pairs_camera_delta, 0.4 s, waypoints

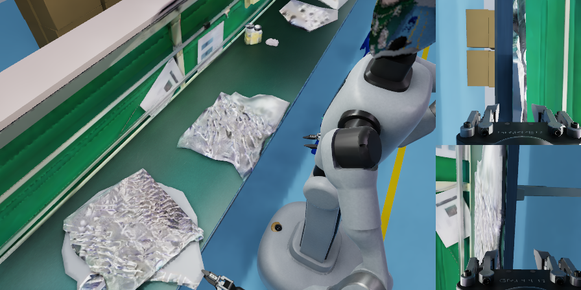R 415 -18 1425, -86 -8 51, 31 71 63, 49. L -48 459 1070, -87 -38 32, -1 -64 -77, 46. Camera 1119, 0 -64 -77

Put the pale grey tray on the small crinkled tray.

R: position x=+0 y=+0 z=+0 grip=+1 | L: position x=-34 y=-16 z=+11 rotation rx=-0.1 ry=-0.1 rz=+0.0 grip=-8
